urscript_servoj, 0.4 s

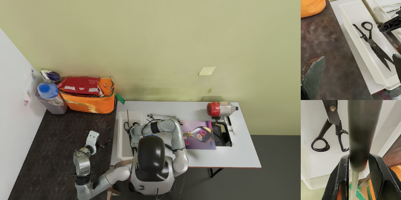R joints -121 -14 103 -2 2 7 37, 247 140 147, 30 41 -86, -23 91 35, 21. L joints 48 65 103 -34 -70 78 -54, 161 280 255, 73 -33 -60, -37 -93 5, 82. Camera -152 21 1124, 56 -1 -83, 0 -100 1
servoj([-2.1199, -0.2380, 1.7973, -0.0433, 0.0375, 0.1238, 0.6390]) # right
rq_move(190) # right
servoj([0.8382, 1.1263, 1.7914, -0.5958, -1.2185, 1.3618, -0.9489]) # left
rq_move(0) # left

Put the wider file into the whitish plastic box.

servoj([-2.1333, -0.0197, 1.7724, 0.0384, 0.2378, 0.3855, 0.6920]) # right
rq_move(255) # right
